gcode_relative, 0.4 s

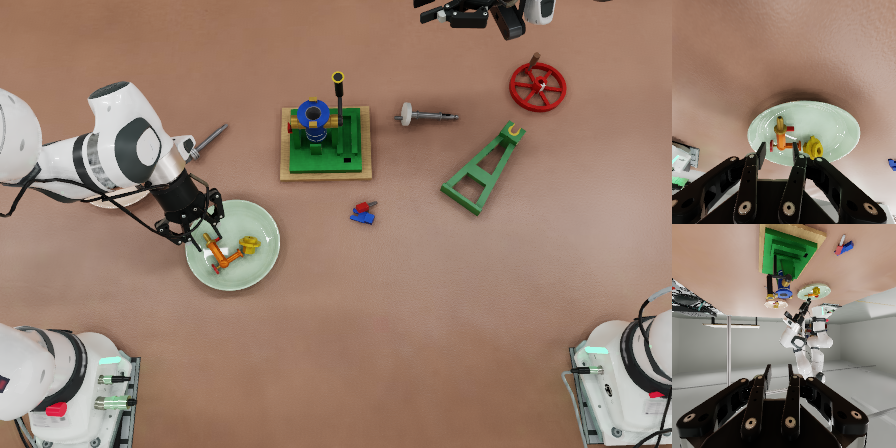R 550 -135 355, -27 95 -14, -96 -28 -2, 31. L 247 287 55, -45 -26 -85, 56 -83 -4, 45. Camera -66 13 1039, 33 1 -94, -2 -100 -2

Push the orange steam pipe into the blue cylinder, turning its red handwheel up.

T1 G91 G1 X0.0 Y0.0 Z0.0 A0.0 B0.0 C0.0 S30.4
T2 G91 G1 X-8.0 Y-4.7 Z-14.9 A0.2 B0.1 C0.3 S41.5
